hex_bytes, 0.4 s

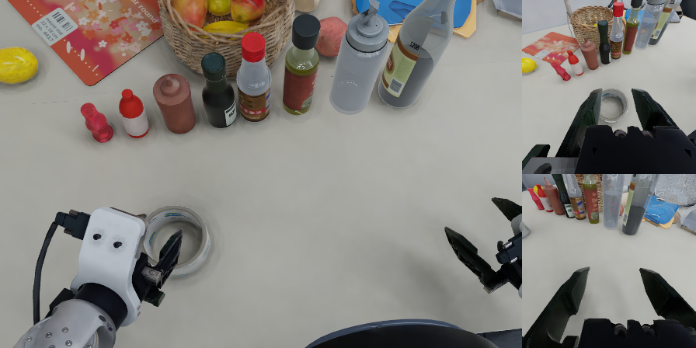R 260 587 178, -45 43 78, 87 0 49, 69. L -109 523 150, 30 52 80, 94 0 -35, 40. Camera 668, 0 93 38, 100 0 0

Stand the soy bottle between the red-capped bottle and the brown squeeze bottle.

80080080080080080024D7FF8087FB80080080082E
